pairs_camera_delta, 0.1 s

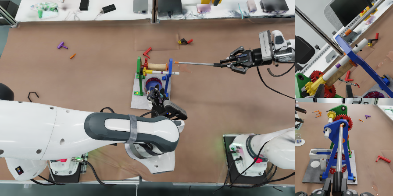R 358 -163 685, -84 8 54, 8 -96 27, 16. L 57 -40 677, 3 -80 60, 73 43 53, 31. Camera 930, -3 -33 -94

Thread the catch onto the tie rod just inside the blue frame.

R: position x=-1 y=-2 z=+7 rotation rx=+0.1 ry=+0.1 rz=-0.6 grip=-16 | L: position x=+0 y=+0 z=+0 rotation rx=+0.0 ry=+0.0 rz=-0.1 grip=-1
